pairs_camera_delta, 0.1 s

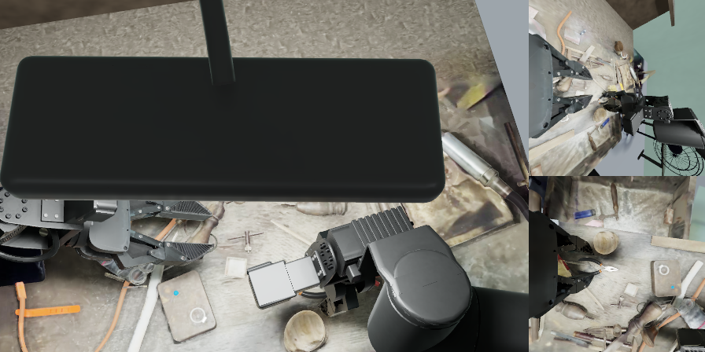R 79 153 881, -12 36 93, -32 -90 31, 47. L -81 72 793, 83 11 54, 8 94 -33, 39. Camera 894, 0 -33 -94

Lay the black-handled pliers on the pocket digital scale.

R: position x=+1 y=-1 z=-6 grip=-46 | L: position x=+4 y=+0 z=+0 rotation rx=+0.0 ry=+0.0 rz=+0.0 grip=+1
